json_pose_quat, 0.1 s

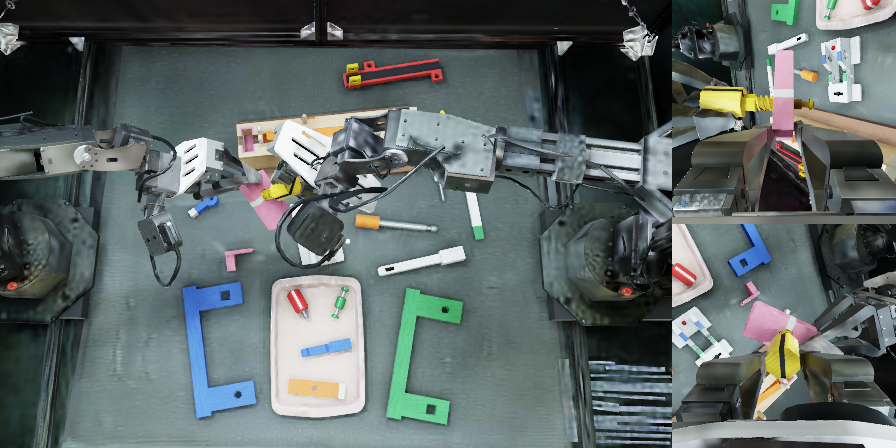R 63 40 253, 1 59 -81, 34 76 56, 25. L 77 92 226, -1 -79 -62, 0 62 -79, 16. Camera -180 -17 993, 25 -1 -97, 1 -100 1
{"right": {"position": [0.063, 0.040, 0.253], "rotation": [0.050, -0.167, -0.935, -0.307], "gripper": 0.025}, "left": {"position": [0.077, 0.092, 0.226], "rotation": [0.004, -0.004, -0.899, 0.438], "gripper": 0.016}}

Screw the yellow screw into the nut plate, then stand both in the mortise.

{"right": {"position": [0.064, 0.041, 0.252], "rotation": [0.112, -0.347, -0.884, -0.292], "gripper": 0.000}, "left": {"gripper": 0.000}}
